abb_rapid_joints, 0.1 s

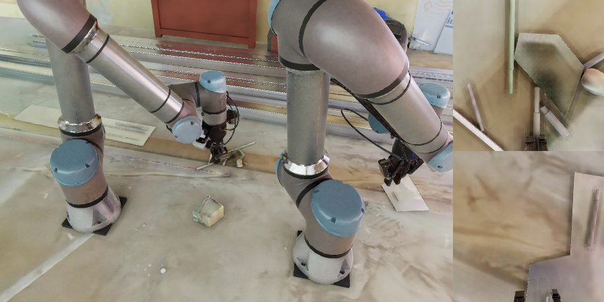R joints 33 -98 142 -134 -90 100, 288 -531 51, -1 0 -100, 39 -92 -1, 25. L joints 27 -82 134 -142 -90 165, 296 35 15, 0 0 -100, -73 -68 0, 5. Camera -533 -204 795, 74 18 -65, 23 -97 0
T_ROB_R: MoveAbsJ [33.0,-97.8,141.6,-133.8,-89.5,100.3], vmax, fine, tool0;
T_ROB_R: g_MoveTo 24.8;
T_ROB_L: MoveAbsJ [26.8,-82.5,134.5,-142.3,-90.2,164.5], vmax, fine, tool0;
T_ROB_L: g_MoveTo 4.6;

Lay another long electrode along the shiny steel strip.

T_ROB_R: MoveAbsJ [36.0,-99.0,139.9,-131.0,-89.6,98.3], vmax, fine, tool0;
T_ROB_R: g_MoveTo 24.3;
T_ROB_L: MoveAbsJ [26.8,-84.1,133.8,-139.9,-90.2,164.5], vmax, fine, tool0;
T_ROB_L: g_MoveTo 0.0;
